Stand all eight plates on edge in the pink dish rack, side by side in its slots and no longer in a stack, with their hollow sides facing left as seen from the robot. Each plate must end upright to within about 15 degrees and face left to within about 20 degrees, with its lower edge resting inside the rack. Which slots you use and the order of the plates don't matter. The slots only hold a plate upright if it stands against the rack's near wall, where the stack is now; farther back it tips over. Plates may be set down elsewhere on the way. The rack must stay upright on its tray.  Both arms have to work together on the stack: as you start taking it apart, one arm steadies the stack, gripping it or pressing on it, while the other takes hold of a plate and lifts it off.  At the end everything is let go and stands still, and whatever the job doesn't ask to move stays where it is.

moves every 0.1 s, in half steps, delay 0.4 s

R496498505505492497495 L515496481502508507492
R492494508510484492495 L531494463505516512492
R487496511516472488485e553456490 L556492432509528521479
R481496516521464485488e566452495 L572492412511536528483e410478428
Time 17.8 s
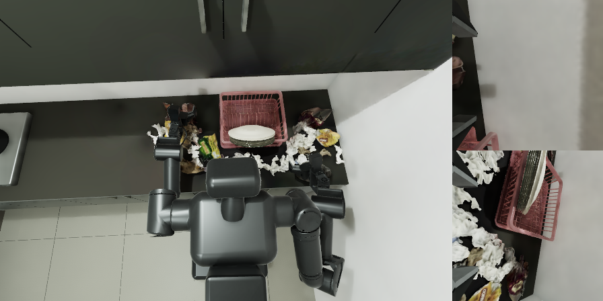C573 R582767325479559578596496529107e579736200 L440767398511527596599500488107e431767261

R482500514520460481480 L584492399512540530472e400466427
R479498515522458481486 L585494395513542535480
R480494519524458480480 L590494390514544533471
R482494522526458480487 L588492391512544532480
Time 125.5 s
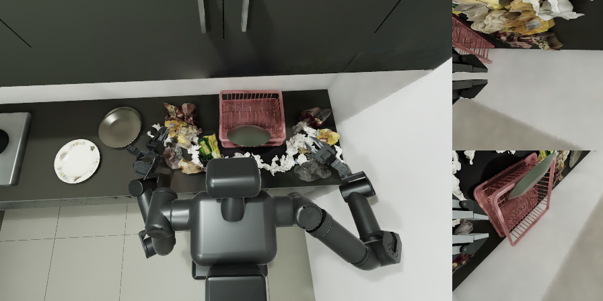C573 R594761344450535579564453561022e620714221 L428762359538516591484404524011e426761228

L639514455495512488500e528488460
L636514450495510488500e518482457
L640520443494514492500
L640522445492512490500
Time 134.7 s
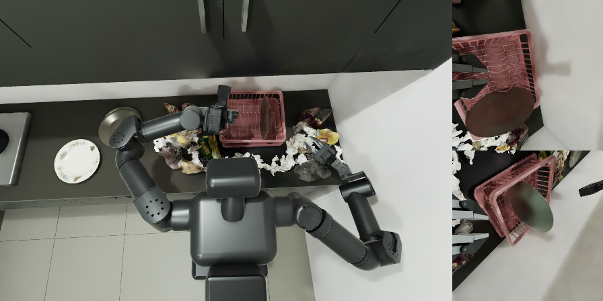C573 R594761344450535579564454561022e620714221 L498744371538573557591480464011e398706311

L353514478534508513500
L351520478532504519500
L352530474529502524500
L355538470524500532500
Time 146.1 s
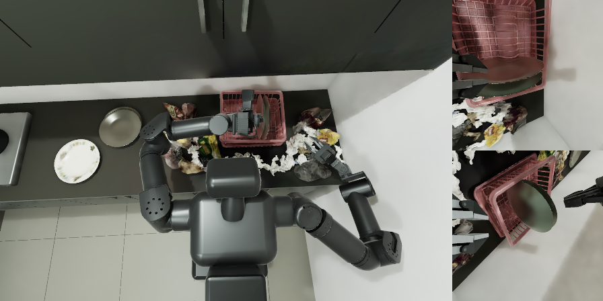C573 R594761344450535579564454561022e620714221 L526746366540577550592467477011e421713322

L345502497532510513500
L343502496532508513500
L344504494532508513500e402478353
L344506494531508515500e420472345
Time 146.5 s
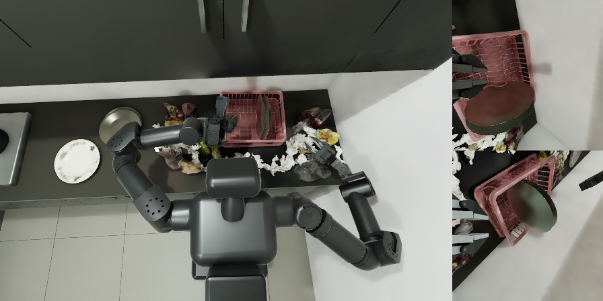C573 R594761344450535579564454561022e620714221 L497745366540565565591482462011e394709307

L343514490528504518500
L344520486527502524500
L348530481524502532500
L348536479523500535500
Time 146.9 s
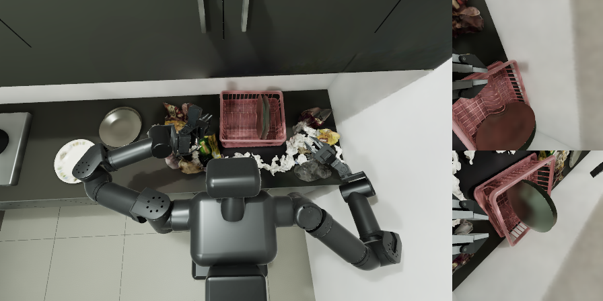C573 R594761344450535579564454561022e620714221 L468744366541550576588501452011e375703281

L349544475520496541500
L348552473518492547500
L359554471515490550500
L365556469513488551500
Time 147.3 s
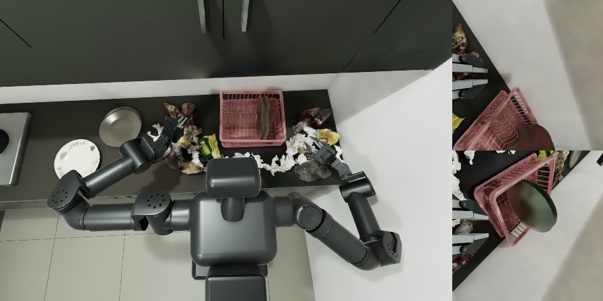C573 R594761344450535579564454561022e620714221 L439746364535540585583529452011e368694257

L370558468512490553500
L368560466512490553500
L366566459507492552500e501486504
L367570455501494548500e499490510
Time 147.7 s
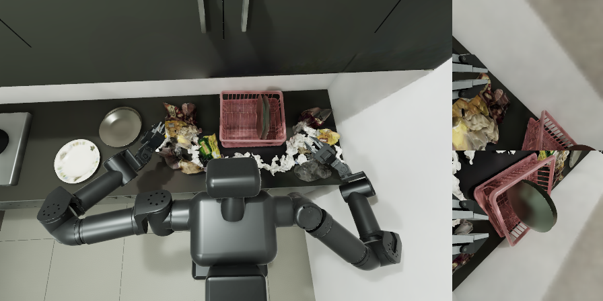C573 R594761344450535579564454561022e620714221 L410755359516536592568563463011e368688246

L370574452496496545500
L373576448491498541500
L379578444484502535500
L381578442479504532500
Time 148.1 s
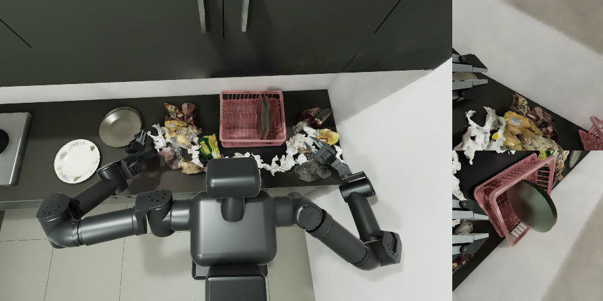C573 R594761344450535579564454561022e620714221 L384766353499531595541587472011e368686245

L389584453476504527500
L398588464479502523500
L441578496488502513500
L480568521495500505500
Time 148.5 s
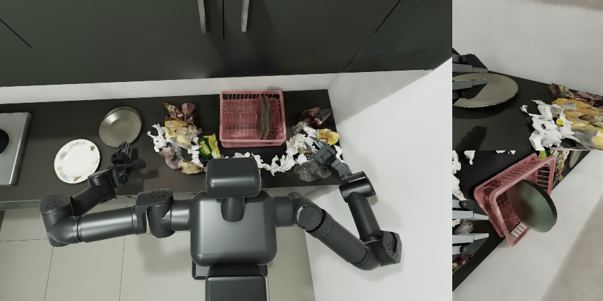C573 R594761344450535579564454561022e620714221 L360781342491538592517591463011e368688247

L502538523
L502514509
hold
hold
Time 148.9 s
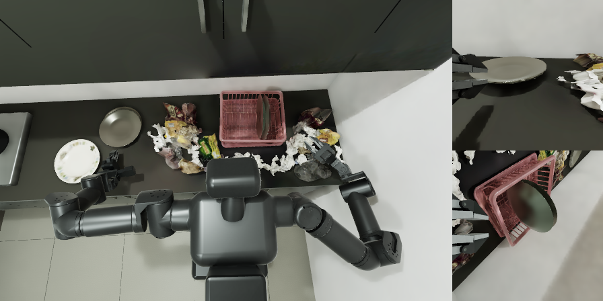C573 R594761344450535579564454561022e620714221 L347796341488546588507589455011e367694251

hold
L495510517502500501500
L493518533504500501500
L498516539
L499510535
L498504529
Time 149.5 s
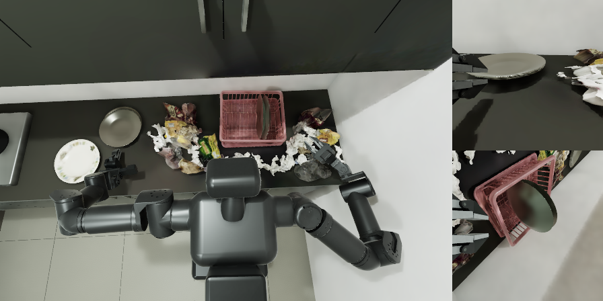C573 R594761344450535579564454561022e620714221 L346798342487546588507589455011e368698254

L499502527
L499500518502500501488
L500498508502500501488
L501496504502500501495
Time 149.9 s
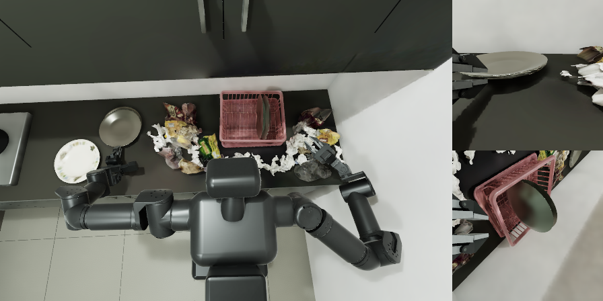C573 R594761344450535579564454561022e620714221 L346802348487545588507589455011e368703258

L499496504
L501496502
L501496502
hold
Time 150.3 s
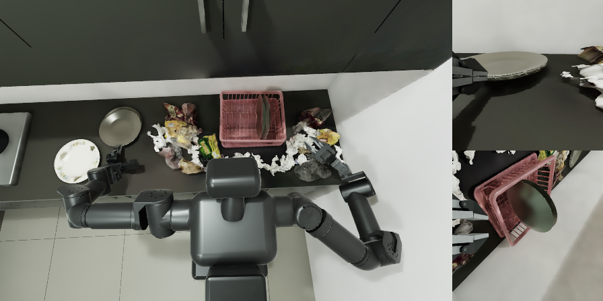C573 R594761344450535579564454561022e620714221 L346802350487545589507589456002e368704259

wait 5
L499474502
L500448500
L526414505506498493499
L557400505512498487499
L593400509517498478499
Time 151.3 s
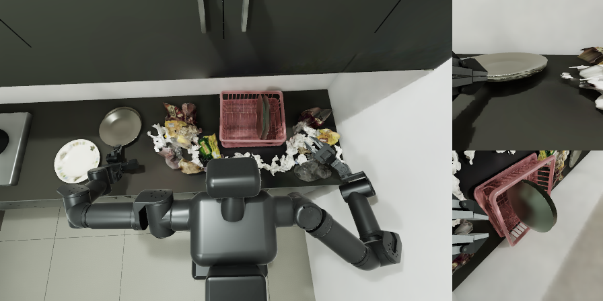C573 R594761344450535579564454561022e620714221 L346800350488545589507590456002e368702257

L608406509520496472499
L619412512517496467499
L621416513513498466499
L622420517506500462499
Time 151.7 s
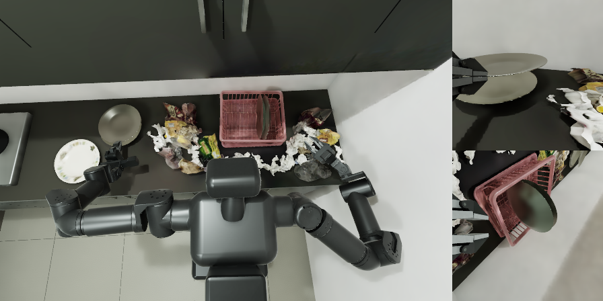C573 R594761344450535579564454561022e620714221 L356783351489539591515591462002e368692251

L625422520502502457499
L626424524498506454499
L629426527493508450499e502484501
L627430529489508449499e500490508
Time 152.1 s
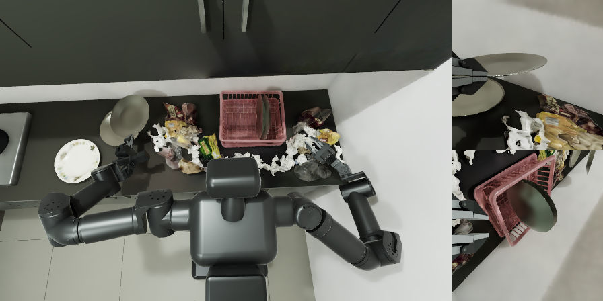C573 R594761344450535579564454561022e620714221 L380767353496534594539587471002e368685245

L627436527487512449499
L628442525485510450499
L631434530487508451499
L641434529484508452499
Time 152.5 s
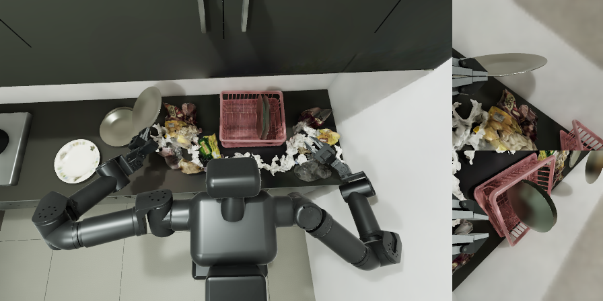C573 R594761344450535579564454561022e620714221 L405753358511538592566566465002e369683244

L643438525483506456499
L646440521481504462499
L646442519478502467499
L650444519476500473499
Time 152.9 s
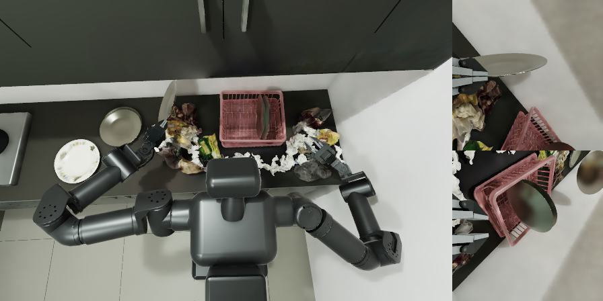C573 R594761344450535579564454561022e620714221 L429744362529544585583533455002e368687251

L650444521474498474499
L653448517473496478499
L652452515472494482499e601566661
L655458509467496483499e621554649
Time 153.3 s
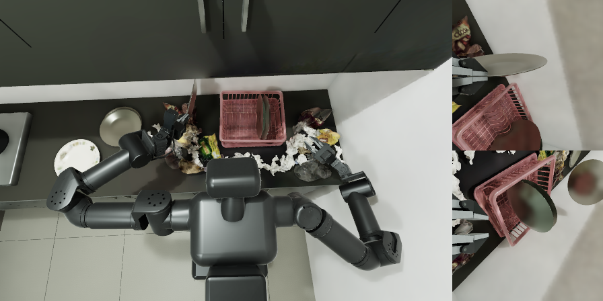C573 R594761344450535579564454561022e620714221 L457736365538551577589504454002e371699271

L658460508466496480499
L655462509467494483499
L652462506467494485499
L640488503469494485499
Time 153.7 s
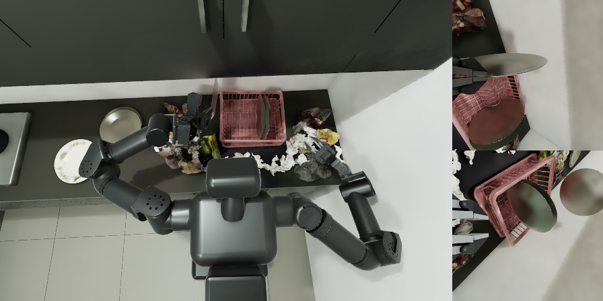C573 R594761344450535579564454561022e620714221 L485728368540563566591483462002e388709300

L628512502471494486499
L596552497475496491499e567500527
L569572496483498493499e540506511
L544574500488498497499
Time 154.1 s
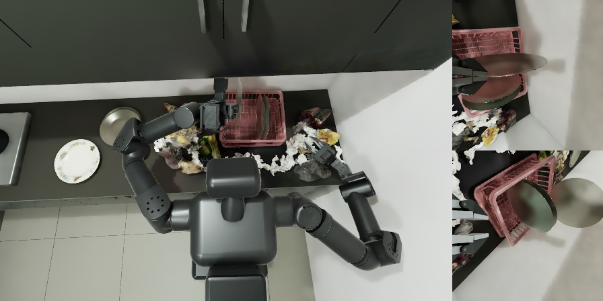C573 R594761344450535579564454561022e620714221 L513722370544572553590465473002e410712319

L538566498488498497499
L524540496492500498499
L511516497
L504502499
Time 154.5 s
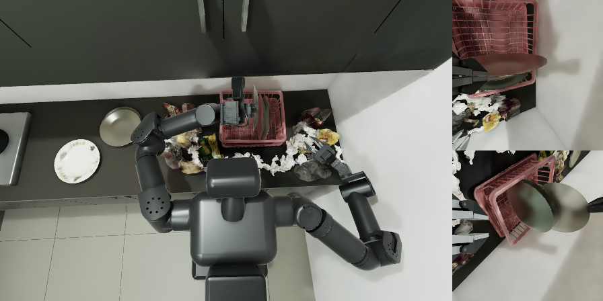C573 R594761344450535579564454561022e620714221 L528734370546576545588457481002e422714324

L504500499
L504500499
L504500499
hold
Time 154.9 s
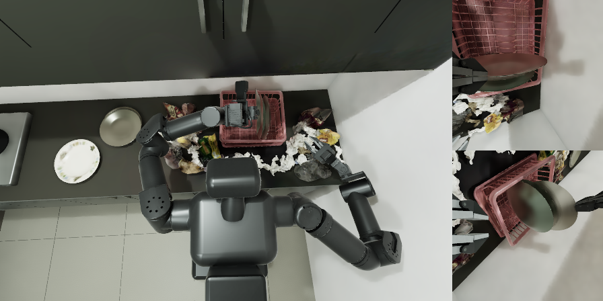C573 R594761344450535579564454561022e620714221 L530738369547578542588456482002e425716323

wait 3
L504516501502498501499
L506532500503496503499
L508544494500496506499
L510544492500498506499e508502502
L509542496501498504499e508498502
L506538500501498504499
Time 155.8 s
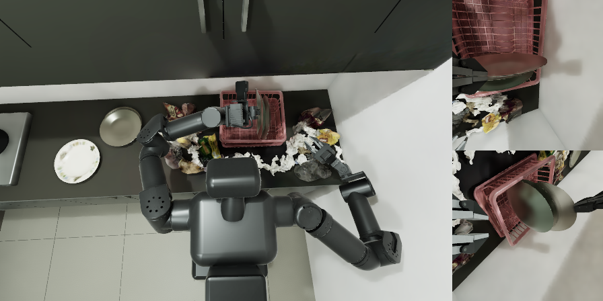C573 R594761344450535579564454561022e620714221 L531741370546577544589457483002e426717323

L506530500501498504499
L505528497498498506499
L503518497
L501508498e499492504
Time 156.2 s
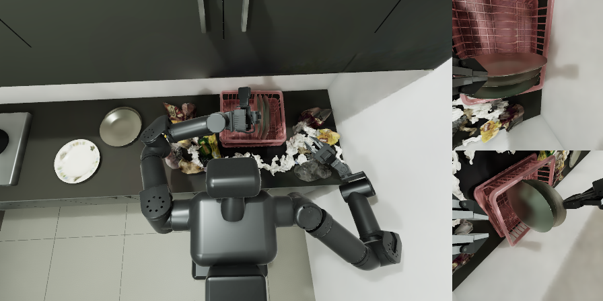C573 R594761344450535579564454561022e620714221 L533749369542578545590460485002e427718323

Le497490503
hold
hold
hold
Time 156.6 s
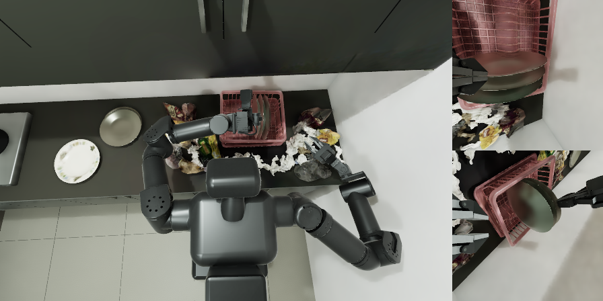C573 R594761344450535579564454561022e620714221 L534752369541579545591461486002e429719323

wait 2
L500502500500500500514
L500500500500500500511
L500500500500500500508
hold
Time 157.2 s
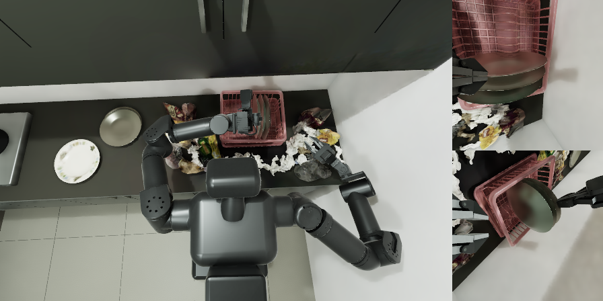C573 R594761344450535579564454561022e620714221 L534752369540579545591462486002e429718324

hold
hold
L486478490
L475460479502502501500
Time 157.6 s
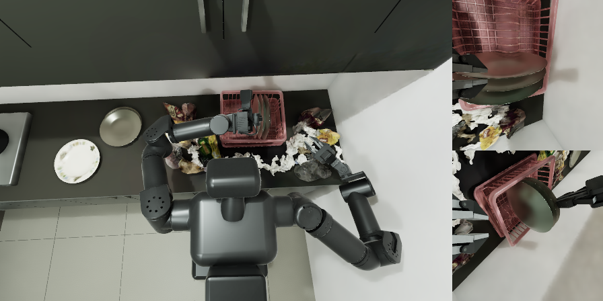C573 R594761344450535579564454561022e620714221 L534753369540580545591462486011e428718324

L430460483515506504500
L389476490529510508500
L359492499534510511500
L353498499534510513500
L351502498534510513500
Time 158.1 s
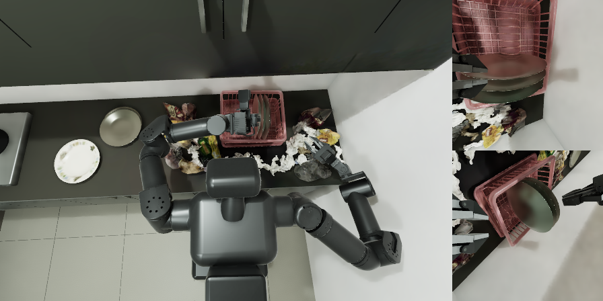C573 R594761344450535579564454561022e620714221 L528747366540578547591464482011e420716321

L351504498534512513500
L350506496533512515500
L348504495533508515500
L346506493531508517500e414466354
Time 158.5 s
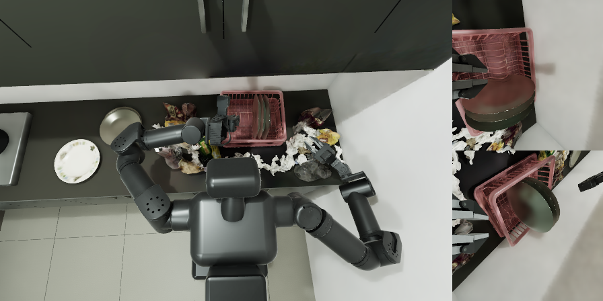C573 R594761344450535579564454561022e620714221 L500745366540567563591478466011e396712308

L347512491530508519500e431458350
L345518489529506523500
L349526483526504528500
L350536479521500535500
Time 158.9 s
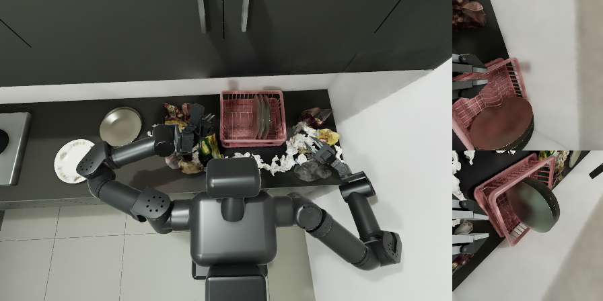C573 R594761344450535579564454561022e620714221 L471744366541552575589497454011e376704284

L351542478520498539500
L353548476519494545500
L356554473518492548500
L365556469515490550500
